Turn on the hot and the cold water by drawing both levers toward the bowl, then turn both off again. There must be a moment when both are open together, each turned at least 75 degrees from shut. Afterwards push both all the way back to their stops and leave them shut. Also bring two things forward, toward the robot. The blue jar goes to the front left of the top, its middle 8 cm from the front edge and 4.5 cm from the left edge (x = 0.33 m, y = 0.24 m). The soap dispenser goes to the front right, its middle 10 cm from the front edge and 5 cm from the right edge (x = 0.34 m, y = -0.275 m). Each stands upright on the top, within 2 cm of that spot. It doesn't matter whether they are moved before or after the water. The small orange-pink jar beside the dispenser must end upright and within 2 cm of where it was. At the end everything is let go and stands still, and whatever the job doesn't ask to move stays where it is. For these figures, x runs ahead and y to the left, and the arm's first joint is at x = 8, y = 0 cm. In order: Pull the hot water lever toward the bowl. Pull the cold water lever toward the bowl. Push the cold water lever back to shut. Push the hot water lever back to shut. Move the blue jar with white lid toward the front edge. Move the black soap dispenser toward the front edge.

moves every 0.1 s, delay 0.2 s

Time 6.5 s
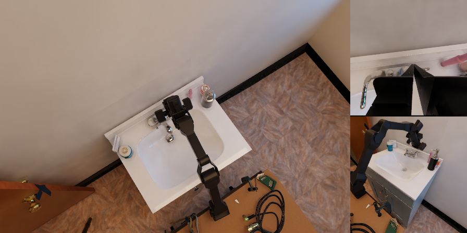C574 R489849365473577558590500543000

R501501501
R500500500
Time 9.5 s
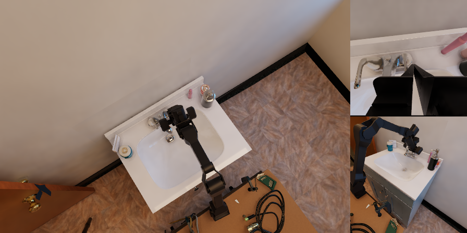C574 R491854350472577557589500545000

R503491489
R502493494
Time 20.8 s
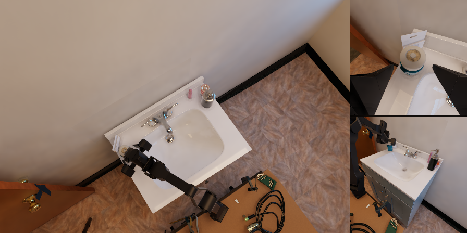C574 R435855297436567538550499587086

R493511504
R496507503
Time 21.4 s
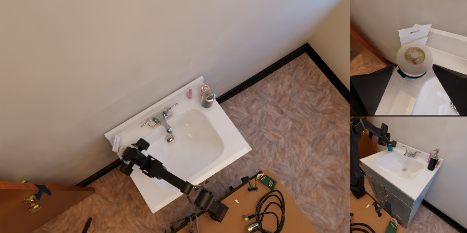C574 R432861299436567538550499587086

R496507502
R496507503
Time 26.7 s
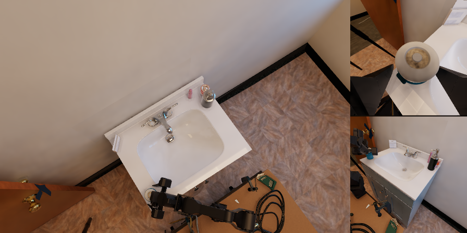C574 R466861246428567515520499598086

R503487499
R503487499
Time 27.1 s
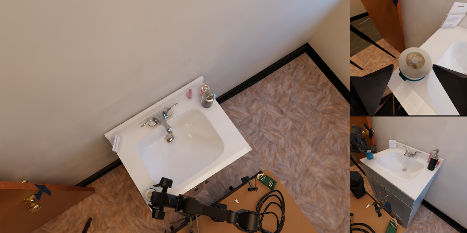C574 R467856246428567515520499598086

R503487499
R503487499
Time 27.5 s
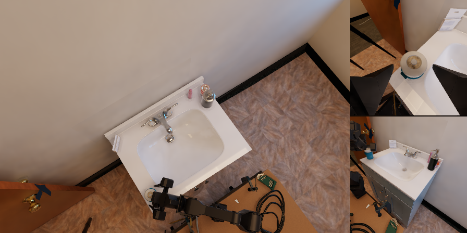C574 R469851246428567515520499598086

R504487500
R502492500
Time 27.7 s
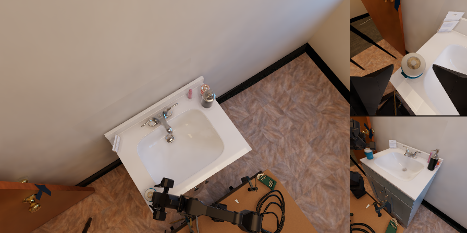C574 R469849246428567515520499598086

R500497500
hold
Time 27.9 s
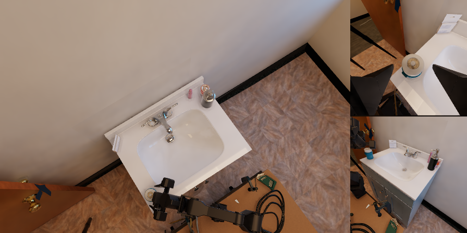C574 R470847246428567516520499598086

hold
R500500504
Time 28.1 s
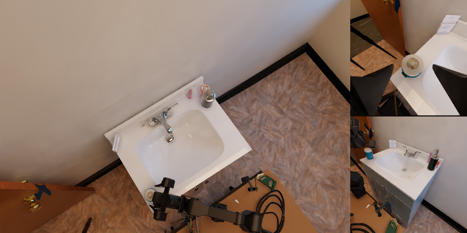C574 R470847246427567516520499598086

R497499514500504501500
R494497530500509503500
R494495546501514504500
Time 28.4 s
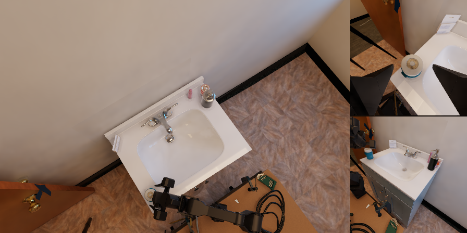C574 R469847248427567516522500598086

R497494561502518505500
R502494573503521506500
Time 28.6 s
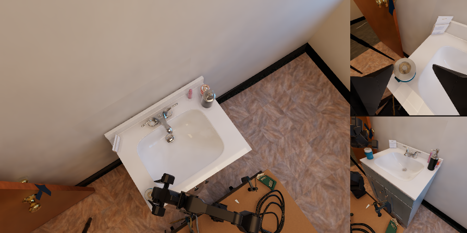C574 R468846257428565524531500595086

R510494585504524507500
R521496593505526507500
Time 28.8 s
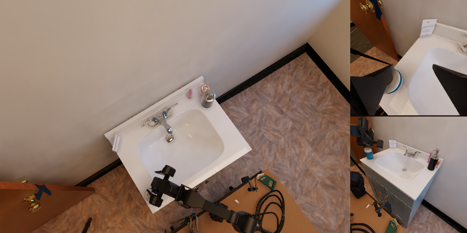C574 R467845271429562535544500590086

R534496599506527506500
R548497600506528506500
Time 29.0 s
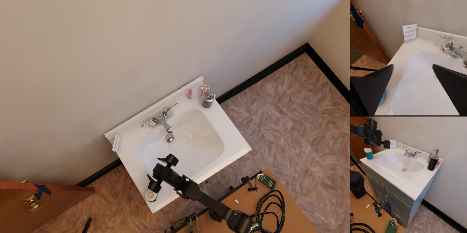C574 R470845290434557549559499581086

R561497597507528506500
R571499589507527505500
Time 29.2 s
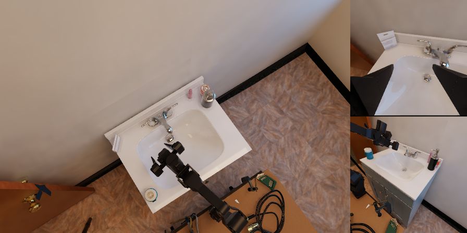C574 R478844311443552564574499567086

R579499580508526504500
R584500568508525503500
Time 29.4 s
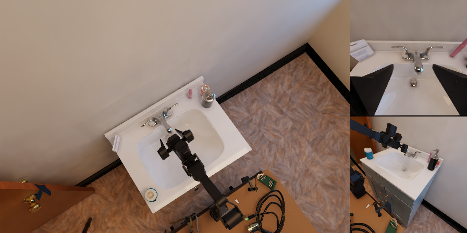C574 R492845330455547576586499552086

R583502555507523502500
R577501542506520502500
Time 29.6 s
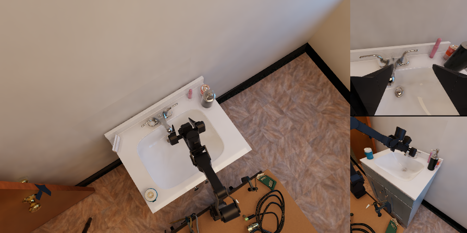C574 R509845345468542585594499535086

R566502530505516501500
R550501520504511500500
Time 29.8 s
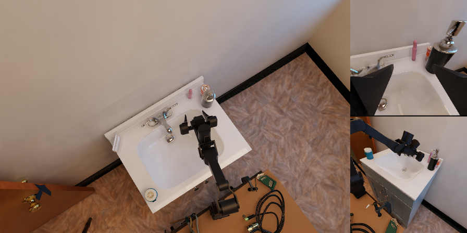C574 R524846355480538590598499522086

R530500511502507500500
R511500505
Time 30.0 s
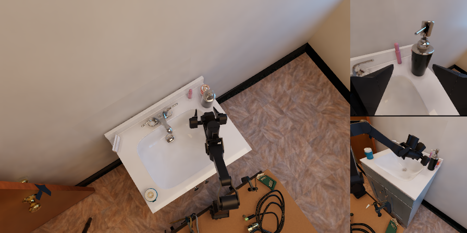C574 R535846360489535593599499513086

R501499501
hold
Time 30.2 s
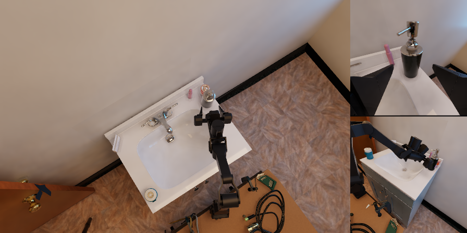C574 R538846361491535593599499511086

hold
hold
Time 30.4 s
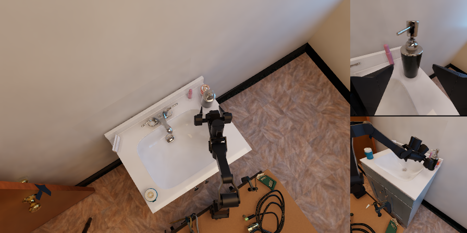C574 R538846361490535593599499511086

R500500506
R499501511
R499503513
R498503513
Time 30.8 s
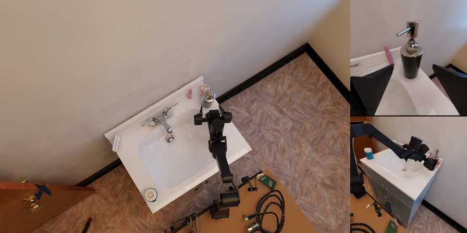C574 R538847363491535593599499511086

R498504513
R499503513
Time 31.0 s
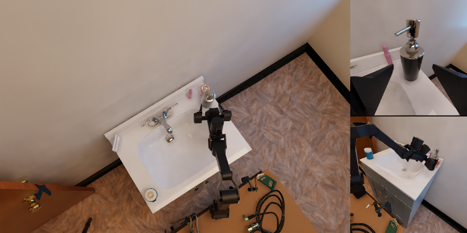C574 R537847365491535593599499511086

R499503513
R499503513
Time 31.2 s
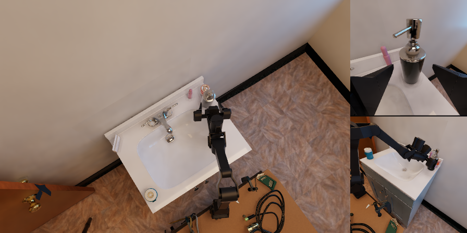C574 R537848368491535593599499511086

R499502508
R499502507
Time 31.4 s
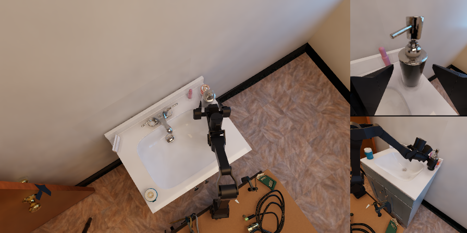C574 R537848370491535593599499511086

R498503508
R498502508
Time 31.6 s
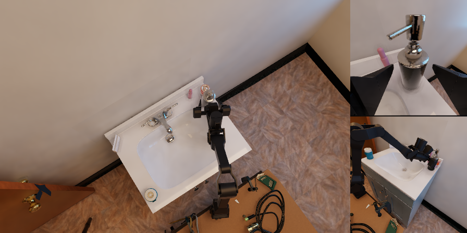C574 R537849372491535593599499511086

R500502507
R499502508
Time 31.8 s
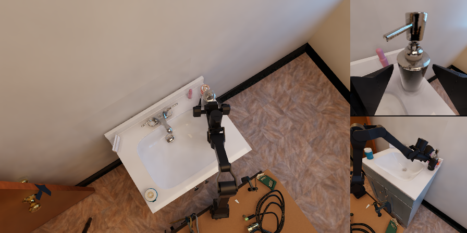C574 R536849373491535593599499511086

R499503508
R499502506
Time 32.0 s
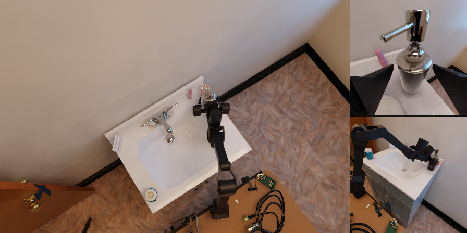C574 R536850375491535593599499511086

R499501502500499500460
R500500500500499500460
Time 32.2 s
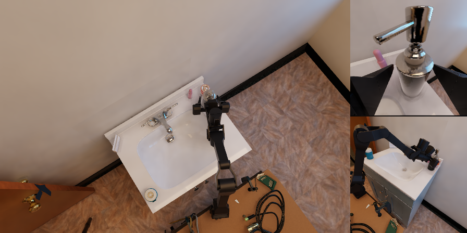C574 R536850376491535593599499511086

R500500500500500500471
R500500500500500500482
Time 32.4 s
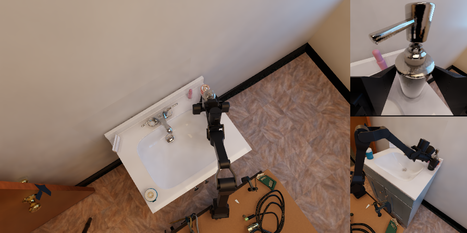C574 R536850376490535593599499511061

R500500500500500500482
R500500500501500500482
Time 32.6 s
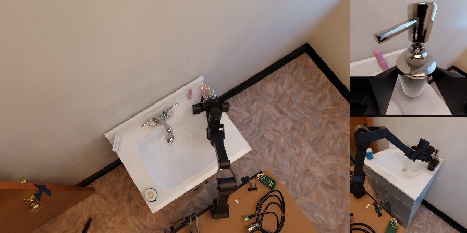C574 R536850376490535593599499511060

R500495499
R500489497
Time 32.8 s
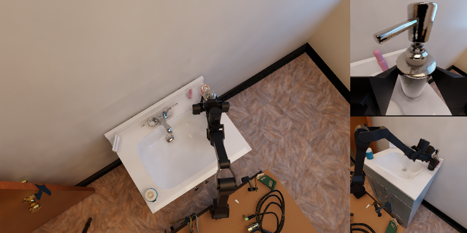C574 R536850376490535593599499511060

R500485497
R501481497
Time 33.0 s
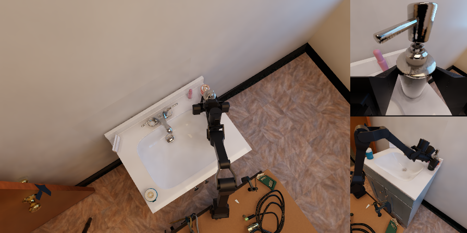C574 R536850376490536593599499511060

R500486498
R500493500
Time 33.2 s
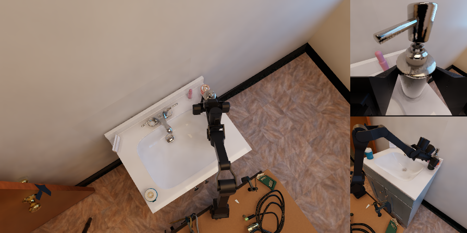C574 R536847375490536593599499511060

R499497501
R500497501
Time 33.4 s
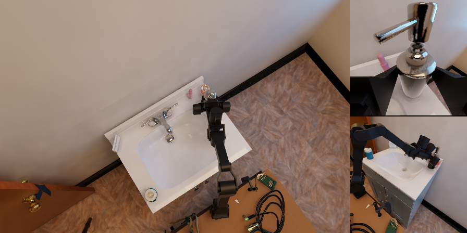C574 R536846375490536593599499511060

R500497500
R500498500
R499497500
R500498500
hold
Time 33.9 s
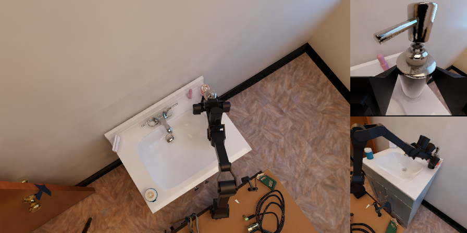C574 R536845375490535593599499511060

hold
hold
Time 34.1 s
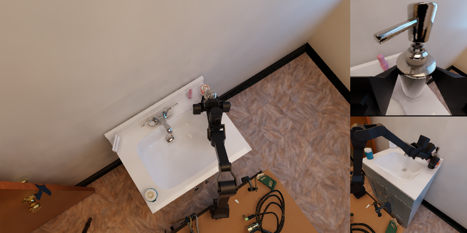C574 R536845375490535593599499511060

R504498497
R514496487500503500490
R529494474499506500490
R539495460499508500490
